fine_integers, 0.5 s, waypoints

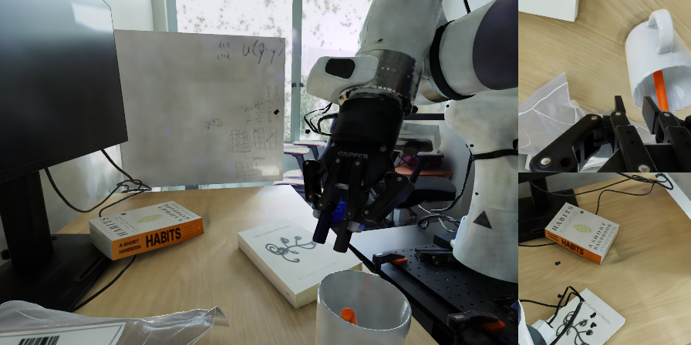R 478 120 162, 39 21 -90, -45 89 1, 26. Camera 631 366 309, -24 -94 -24, -97 25 0
47821,11951,16218,-6245,26184,1636,2574

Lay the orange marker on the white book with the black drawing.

46873,17102,16020,-7599,25561,1873,2611
